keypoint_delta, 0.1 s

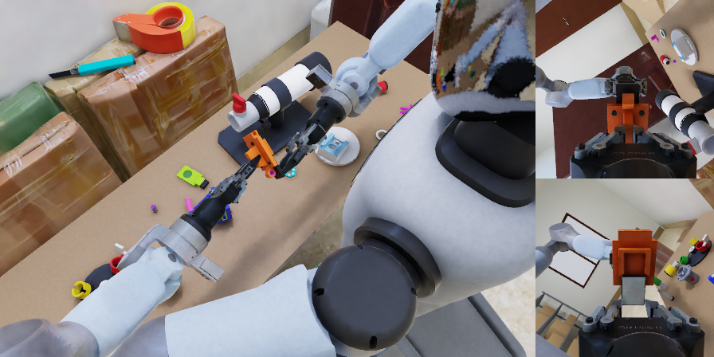R 30 741 461, -58 6 -81, -40 85 35, 33. L -24 713 470, 60 -4 80, -40 85 34, 12. Camera 1415, 0 86 51, 100 0 0

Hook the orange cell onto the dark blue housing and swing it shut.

R497497503486527512512471488 L500500500505490496495510504
